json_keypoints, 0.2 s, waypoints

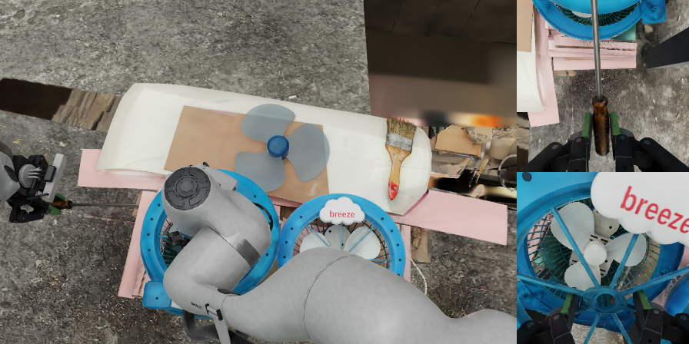R 370 128 211, 7 0 -100, 46 -89 3, 63. L 383 431 284, 0 -30 -95, -100 0 0, 19. Camera 78 -7 1261, 39 5 -92, 12 -99 0
{"right": {"points": [361.7, 128.4, 331.1, 351.1, 165.2, 210.1, 388.7, 91.6, 212.7]}, "left": {"points": [382.5, 467.5, 398.0, 363.3, 430.9, 283.6, 402.3, 431.0, 283.7]}}

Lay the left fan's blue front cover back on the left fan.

{"right": {"points": [371.8, 149.0, 301.7, 366.2, 166.7, 181.2, 385.3, 128.6, 182.3]}, "left": {"points": [382.6, 467.6, 397.9, 372.8, 431.0, 283.6, 393.1, 431.0, 283.6]}}
